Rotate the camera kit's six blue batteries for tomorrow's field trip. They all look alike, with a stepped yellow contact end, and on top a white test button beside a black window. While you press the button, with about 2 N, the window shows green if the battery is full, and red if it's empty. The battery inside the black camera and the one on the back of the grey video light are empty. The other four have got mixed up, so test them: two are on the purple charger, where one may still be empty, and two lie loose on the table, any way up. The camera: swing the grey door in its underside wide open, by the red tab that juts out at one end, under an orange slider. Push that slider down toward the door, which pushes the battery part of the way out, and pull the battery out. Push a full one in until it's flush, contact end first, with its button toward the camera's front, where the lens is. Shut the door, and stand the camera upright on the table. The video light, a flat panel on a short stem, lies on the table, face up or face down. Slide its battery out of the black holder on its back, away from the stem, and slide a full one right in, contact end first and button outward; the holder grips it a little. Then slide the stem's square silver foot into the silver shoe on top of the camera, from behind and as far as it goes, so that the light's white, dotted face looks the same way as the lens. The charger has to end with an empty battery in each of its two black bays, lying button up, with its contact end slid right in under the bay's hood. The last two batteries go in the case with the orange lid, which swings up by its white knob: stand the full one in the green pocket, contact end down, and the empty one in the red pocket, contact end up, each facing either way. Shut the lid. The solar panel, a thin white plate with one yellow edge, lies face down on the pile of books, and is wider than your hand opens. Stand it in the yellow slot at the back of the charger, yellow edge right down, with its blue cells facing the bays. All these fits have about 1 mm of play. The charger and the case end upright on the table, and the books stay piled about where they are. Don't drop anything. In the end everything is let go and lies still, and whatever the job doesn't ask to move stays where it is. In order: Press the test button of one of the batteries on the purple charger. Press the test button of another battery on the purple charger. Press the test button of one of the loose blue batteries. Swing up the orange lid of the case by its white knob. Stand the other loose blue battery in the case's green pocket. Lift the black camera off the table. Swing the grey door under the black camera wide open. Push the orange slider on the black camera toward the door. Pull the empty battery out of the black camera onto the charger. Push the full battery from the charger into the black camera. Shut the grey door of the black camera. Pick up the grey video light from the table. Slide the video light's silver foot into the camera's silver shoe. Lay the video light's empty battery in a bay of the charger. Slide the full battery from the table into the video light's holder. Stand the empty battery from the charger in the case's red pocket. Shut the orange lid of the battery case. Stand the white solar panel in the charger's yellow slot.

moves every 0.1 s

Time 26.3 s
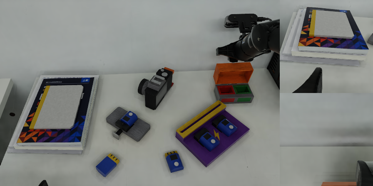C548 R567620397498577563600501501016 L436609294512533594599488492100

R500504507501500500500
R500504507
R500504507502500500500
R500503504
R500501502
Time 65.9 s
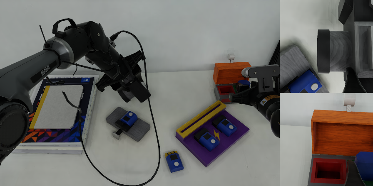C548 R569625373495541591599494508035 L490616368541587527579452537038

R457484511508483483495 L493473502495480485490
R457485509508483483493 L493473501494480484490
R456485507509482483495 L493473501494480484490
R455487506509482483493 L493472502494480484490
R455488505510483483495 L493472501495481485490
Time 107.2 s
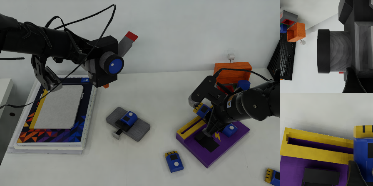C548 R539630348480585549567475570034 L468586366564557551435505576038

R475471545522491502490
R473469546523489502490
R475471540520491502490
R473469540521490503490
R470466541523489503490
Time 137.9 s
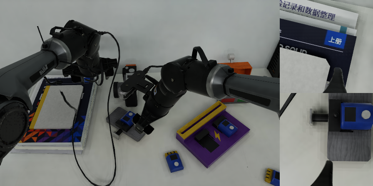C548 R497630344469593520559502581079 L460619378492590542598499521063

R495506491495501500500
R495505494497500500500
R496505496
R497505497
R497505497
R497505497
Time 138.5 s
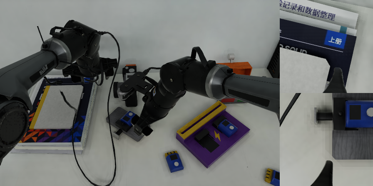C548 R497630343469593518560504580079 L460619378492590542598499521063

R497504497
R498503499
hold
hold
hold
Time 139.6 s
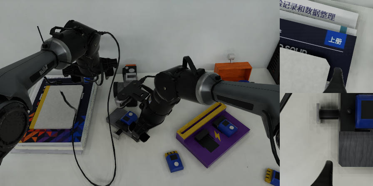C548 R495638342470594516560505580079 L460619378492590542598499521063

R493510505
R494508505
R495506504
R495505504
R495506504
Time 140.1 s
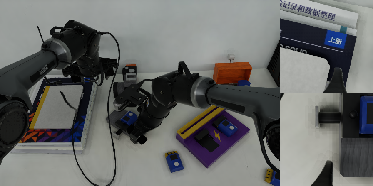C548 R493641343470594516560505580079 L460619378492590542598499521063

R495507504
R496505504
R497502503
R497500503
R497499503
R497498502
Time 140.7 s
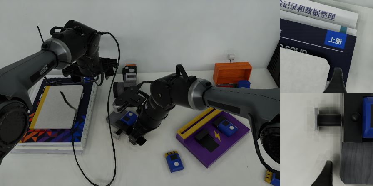C548 R493643344470594516560505580079 L460619378492590542598499521063

R498499502
R499499502
R499499501500501500467
R500500500500501500467
R500500500500500500480
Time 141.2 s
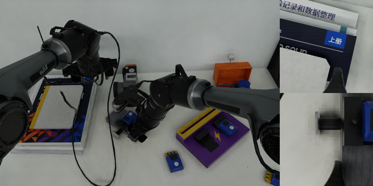C548 R492643344469594517560505580062 L460619378492590542598499521063

R501500500500500500485
R501500500500500500485
R501500500500500500485
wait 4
R501492500
R501485500
R501478500
R501471500
R512468496504498499490 L502500491497506498500
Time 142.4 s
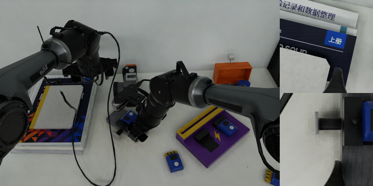C548 R493640343470594515560506580062 L460619378492590542598499520063

R523467492507496497490 L504499481493511497500
R526473490507495496490 L504499478492513496500
R531476492511493495490 L506497474492515494493
R535477494514491495490 L506496471493516493493
R530480499513491496490 L506496475494514494500
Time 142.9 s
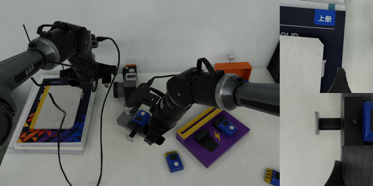C548 R504632336474594521553496584062 L463619369504594533600495502057

R530479503516490496490 L509494473495516492495
R531478504518488496490 L511492470495518491500
R532477504521486495490 L513490465496521489494
R531477506522485495490 L515487464497522488500
R526477507522485496490 L516485465499522487494
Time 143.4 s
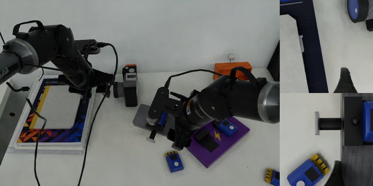C548 R516626335475590536538474589062 L467615357523594524596482478049

R522478507522484496490 L517484466500522486495
R518477507522484496490 L517482467503521485493
R514477507522484496490 L518481468505521485495
R511477507522484497490 L518479470507520485494
R508477506522483497490 L518477472509519484500
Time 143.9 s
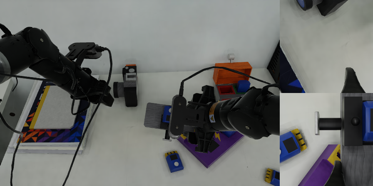C548 R523621336470580552516450585062 L473608345546587518581467451039

R504476506522483497490 L517475473511518484500
R501475505521483497490 L516474474512517484500
R498475505521483498490 L515473476514515484500
R496474504521483499490 L515473478516514485500
R493474504521483499490 L513472480517513485500
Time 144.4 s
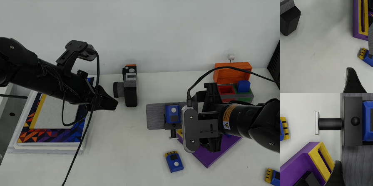C548 R524615336460567563495430571062 L478598336566572520560464429038

R491473503521483499490 L512471482518511485500
R489472502520483500490 L510470483520509486500
R487472502521483500490 L509470484521508486500
R485471502521482501490 L506479489515505490500
R483471502521482501490 L503487494508503494500
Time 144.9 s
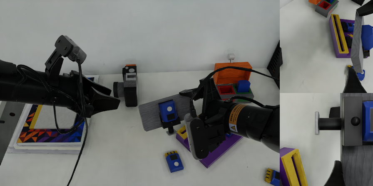C548 R520607337445551566479415549062 L481589330579555526546475415038

R481470504520483502490 L501494497503501497500
R480472504519484502490 L501497498
R484478505514488502490 L501497498
R486481508511492502490 L501497498
R488484510509494502490 L500498498
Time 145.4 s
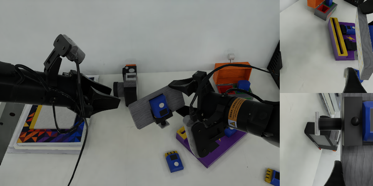C548 R513601339433538564474408528062 L481588330580554527545475414038

R489485511508495502490
R490487510507496503490
R491487509507496503490
R492488509506496502490
R493487509506497502490
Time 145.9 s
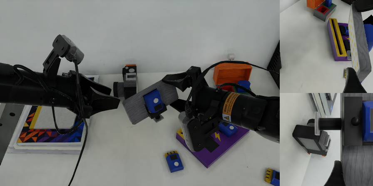C548 R510598341429533563473406520062 L481588330580553527545475414038

R493487509506497502490
R495489507504497502490
R496491505503498502490
R498492504502499502490
R498493504
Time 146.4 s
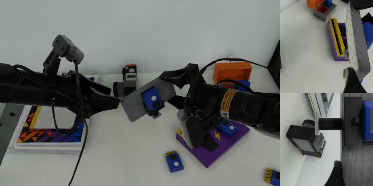C548 R509597342428531562473405516062 L481588330580553527545475414038

R498493504
R498493504
R499493503
R500496502
R500498501
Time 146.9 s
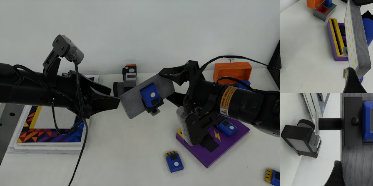C548 R509596343427529562475404515062 L481588330580553527545475414038

hold
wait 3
L507505503499500499500
L512508505
L514510506
L513512507
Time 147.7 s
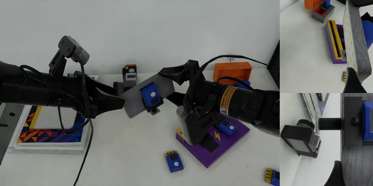C548 R508595343427529562475404515062 L484589330581552526544474414038

L511511507
L509511507
L508510506
L506508505
L506508505
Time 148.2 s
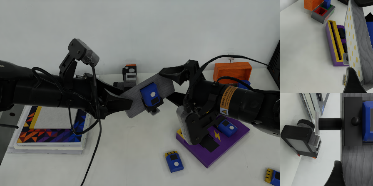C548 R508595343427529562475404515062 L487591331581552526544474414038

L507508505
L507509505
L505507505
L503506504
L501505503
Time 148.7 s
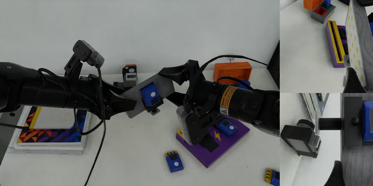C548 R508595343427529562475404515062 L489592332581552526545474414038

L501504503
L501504503
L501504503
L501504503500499500468
L501502502500499499468
L500501501500500499482
L500501500500500500493
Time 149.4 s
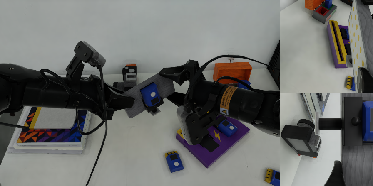C548 R509595343427529562475404515062 L489593333581552527545474415014

L500500500500500500493
L500500500500500500493
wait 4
R500500500500500500514
R500500500500500500514
R500500500500500500511
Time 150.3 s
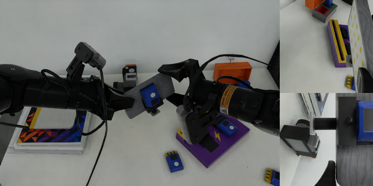C548 R508595344427529562475404515074 L489594333581552527545474415014

hold
R501502499 L500497500
R501502499 L500498500
R501502500 L500498500
R501502500 L500498499
R507500494 L500498500
R514498489
R519496485
R521495483
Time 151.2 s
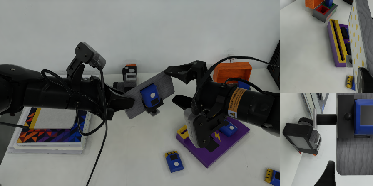C548 R512594341427529562475404515075 L489594333581552527545474415014

R505504483501497493500
R490513484501494487500
R483518486502493483500 L490508494498499503490
R481517487504492482500 L479518488497499507490
R484515490504493484500 L473525484495499509490
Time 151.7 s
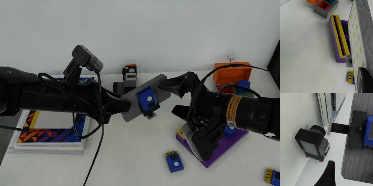C548 R509598334428539557459409510075 L486596331579555527547475415014

R485515491505493485493 L470529481494499510490
R485517491505494484493 L469530479493499510490
R486517491505494484500 L471528478493500510490
R487516491505494484494 L471528476492500510490
R487515492505494485494 L471527474492499510490
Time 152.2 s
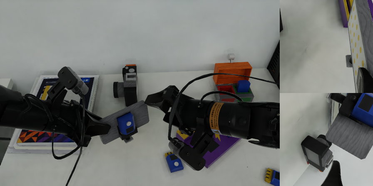C548 R503603330431549553442418500065 L474607324570568523551476417014

R488515492506493485500 L472526474492499509490
R487515490507493483494 L481518482494499506490
R485515489509492481494 L490511489496500503490
R484514488511491480491 L497505495
R485513488512491479494 L499503496
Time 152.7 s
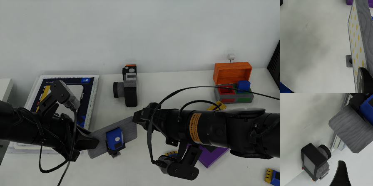C548 R497607325437558551427434485053 L469611319565573520552476418014

R486511489513491479491 L499503496
R487509489513491480494 L499503496
R487506490514491480495 L499503497
R487505490514491480500 L499502498
R488503490514493482500
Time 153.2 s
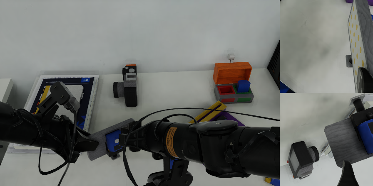C548 R490609320444563554417459463045 L468612318565573519552475419014

R490502491512495485500
R492501493511496488500
R494500496510497490500
R495499497509497491500
R495499498508498492500
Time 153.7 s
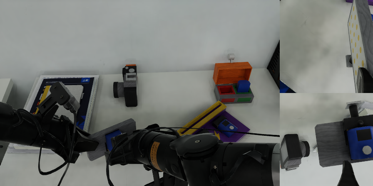C548 R486608316449564558415475453045 L468612318565573519553475419014

R495498498508498492500
R495498497508497492500
R497499499507498493500
R499500501505499495500
R501501502503500497500
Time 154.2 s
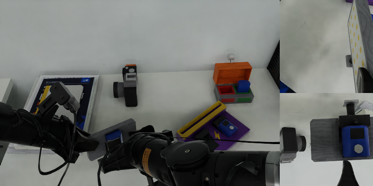C548 R485607315451563560416483449045 L468612318565573519553475419014

R501502503502500497500
R501502502502500498500
R501502502502500498500
R501501502
hold
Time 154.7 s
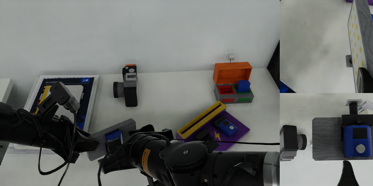C548 R485607315452563561416485448045 L468612318565573519553475419014

hold
hold
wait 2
R496505506
R492511512501501499500
R490515516
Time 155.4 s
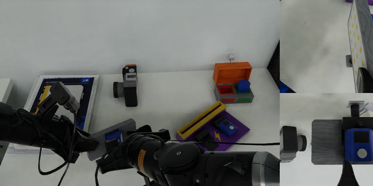C548 R483610317453563562415487448045 L468612318565573519553475419014

R490515517
R492512515
R493509513
R496505508
R498502505
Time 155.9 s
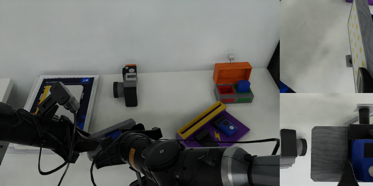C548 R480614321454563563415488449045 L468612318565573519553475419014

R500500503
R500499502
R500499502
R500499502
R500500502500500501477
R500500501500500501477
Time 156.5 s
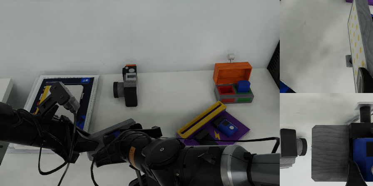C548 R480614322453562563415487449034 L468612318565573519553475419014

R500500500500500500488
R501500500500500500489
R501500500500500500489
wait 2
R501495501
R501489503
R501482505
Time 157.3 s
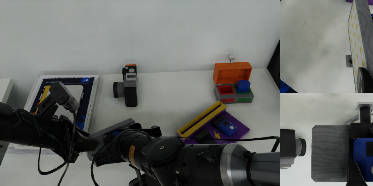C548 R480614322453563562415487449034 L468612318565573519553474419014

R501476506
R501477506
R500481505
R500487503
R501491502
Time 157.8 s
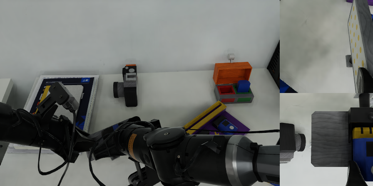C548 R480610323453563561416487448034 L468612318565573519553474419014

R501492502
R501492502
R501493502
R500495501
R500498500
